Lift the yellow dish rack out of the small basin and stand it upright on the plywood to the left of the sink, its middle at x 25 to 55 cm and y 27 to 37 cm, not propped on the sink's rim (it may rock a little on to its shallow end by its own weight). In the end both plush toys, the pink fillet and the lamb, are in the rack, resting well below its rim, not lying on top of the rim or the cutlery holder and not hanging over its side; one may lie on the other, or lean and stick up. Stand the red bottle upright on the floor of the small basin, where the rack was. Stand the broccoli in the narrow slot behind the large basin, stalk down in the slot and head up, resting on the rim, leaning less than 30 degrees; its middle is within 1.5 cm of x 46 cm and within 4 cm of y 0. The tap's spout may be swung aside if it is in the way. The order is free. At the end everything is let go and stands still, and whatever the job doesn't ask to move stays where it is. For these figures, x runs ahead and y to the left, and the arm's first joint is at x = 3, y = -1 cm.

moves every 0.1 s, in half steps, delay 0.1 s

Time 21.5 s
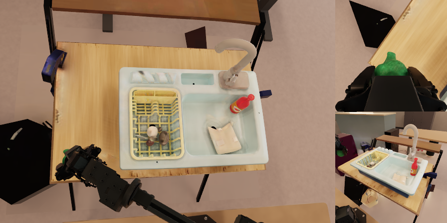C570 R480664268472594518425490435048

R546452533489484470490
R557482541488488472490
R561496546489492475490
R562500544489492477490
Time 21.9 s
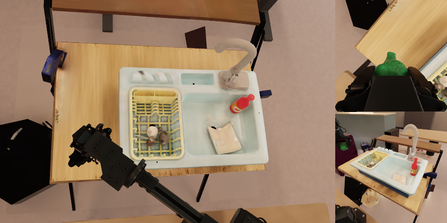C570 R489656274489599509432499426048

R562502544491492479490
R563504543490492476490
R563504543490492476490
R563506545490492476490
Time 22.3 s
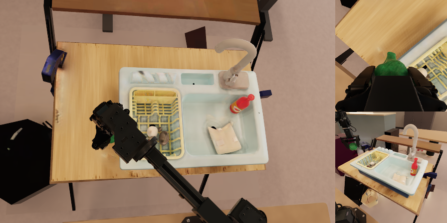C570 R500656283503600501439503421048

R565506544490492476490
R563506543490492476490
R564504541490490476490
R564504541490490476490
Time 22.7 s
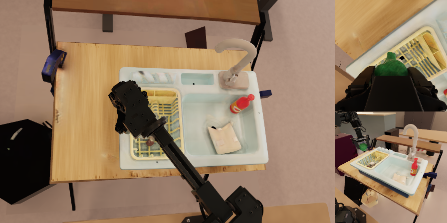C570 R512657292519598497448507415048

R564504541490492476490
R563506543490492476490
R563506543490492476490
R562504540490492476490
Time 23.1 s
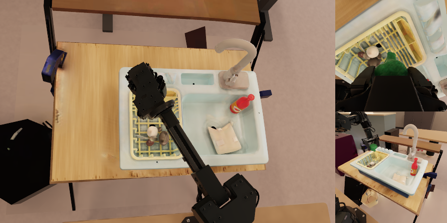C570 R524658301534594495458510410048

R564504538490492476490
R562504540490492476490
R562504540490494476490
R561506539490492476490
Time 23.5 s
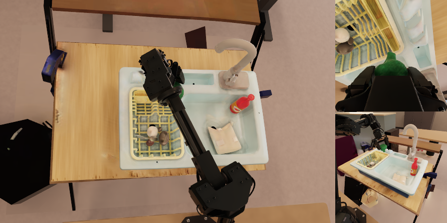C570 R535658309548588494467512406048

R562506540490492476490
R556504535491494479490
R538506520493498485490
R530504517494498488490
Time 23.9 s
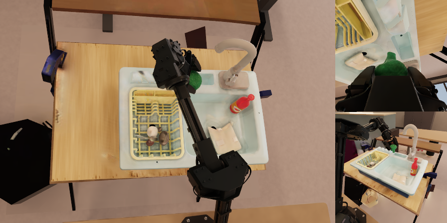C570 R547659318561579495477512403048

R529498518494496488490
R527500517495498489490
R523502512495500489490
R520502510496500492490
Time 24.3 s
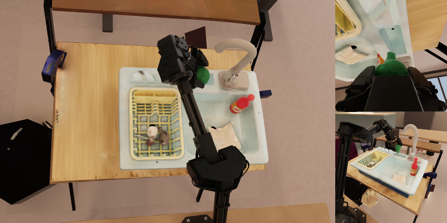C570 R553659323568573495481510402048

R514500508496498495490
R513498507497500493490
R513498507499500494490
R513500507497500493490
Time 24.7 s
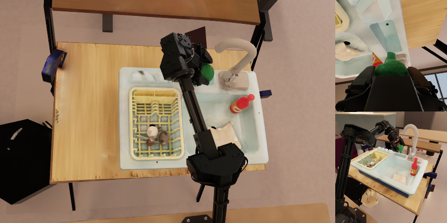C570 R556660325570571495484509402048

R513498507497500493490
R508500503
hold
hold
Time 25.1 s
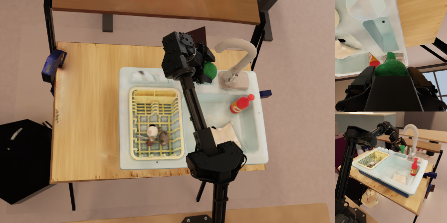C570 R558660326572569495485509402048

R500496497
R500496497
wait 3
R498514496
R498528496
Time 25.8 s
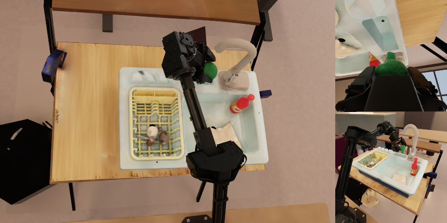C570 R558660326573569495484509402048

R498530496
R496524499
R497512500
R496510502
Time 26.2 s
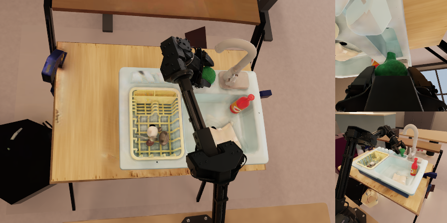C570 R559665325574566492484506402048

R496512502
R496514502
R496516502
R496516502
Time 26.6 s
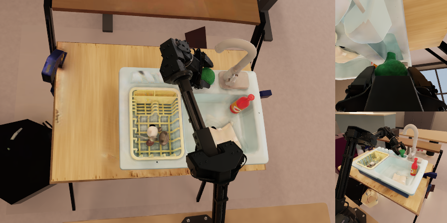C570 R559666325575566492484507402048

R497512500
R497506500
R496504502
R496504502
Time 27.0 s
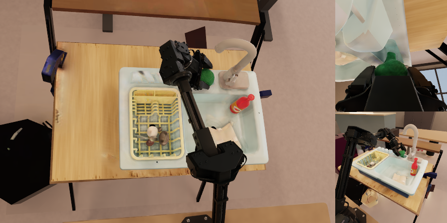C570 R559668325575566493484507402048

R496502502
R496502502
R494502501
R496504502
R496504502
R496502502
R494502501
R496502502
R496504502
R496504502
R494502501
R494502501
R496504502
R496504502
R496502502
R496502502
R496502502
R496502502
R494502501
R496502502
R496504502
R496502502
R496502502503498502514
R496504502
R496502502
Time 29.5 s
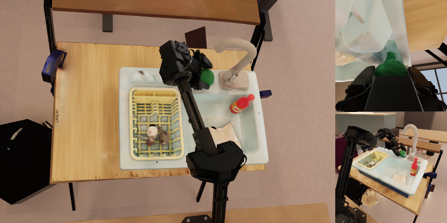C570 R559668325575566493484508402048

hold
R494502501
R494502501
hold
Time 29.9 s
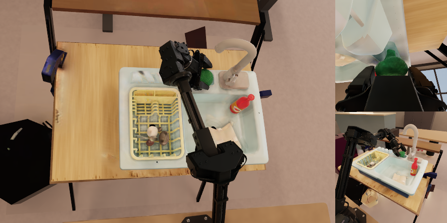C570 R559669325575566493485508401050

hold
R467482498503502502500
R435460498
R438472490506512509500
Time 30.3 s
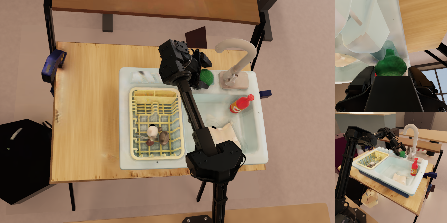C570 R557666326574567494483510402051

R448498483510522514500
R467504477511528515500
R478498472511530515500
R478492472511530515500
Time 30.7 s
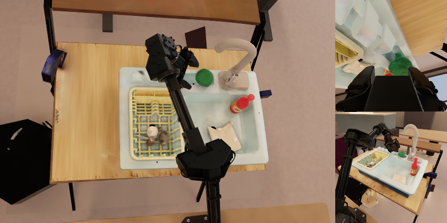C570 R547664323567574491470515406051

R477492474513530517500
R475492477513528517485
R476492478513528517485
R475492477514528518492
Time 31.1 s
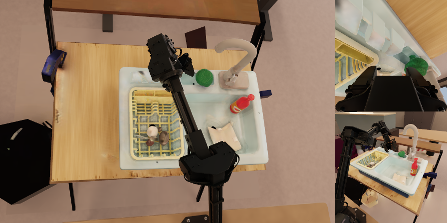C570 R541665318553583484445519419041

R475492477514528518500
R474490479514528518500
R474492479516526516500
R474492479517526517500
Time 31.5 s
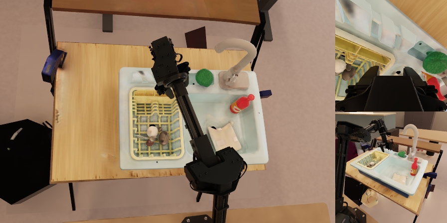C570 R537665314540589480428518433037

R472490477516526519500
R474488479517526517500
R474490479517526517500
R474492479516526519500
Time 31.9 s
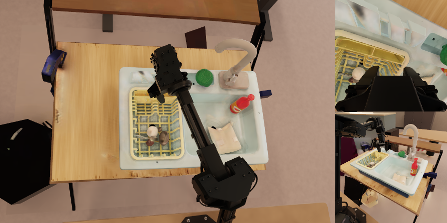C570 R532665309524596484412514454037

R477492481516524516500
R485492487510516510500
R485492490507514510500
R485498490509516511500
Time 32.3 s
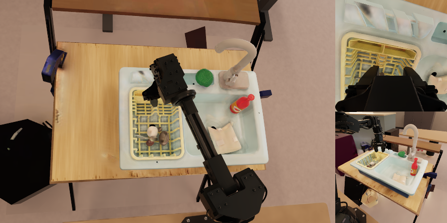C570 R528665306513599489405509470037

R485498490510514510500
R490496493508510506500
R492500494509512509500
R493506495511518513500
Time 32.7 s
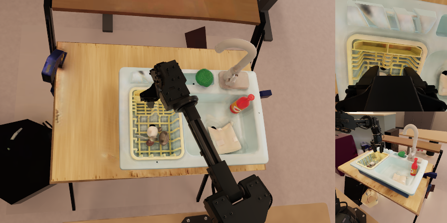C570 R526666305506600494402505481037

R496506495511518513500
R500498497507510507500
R501494498
R502496501
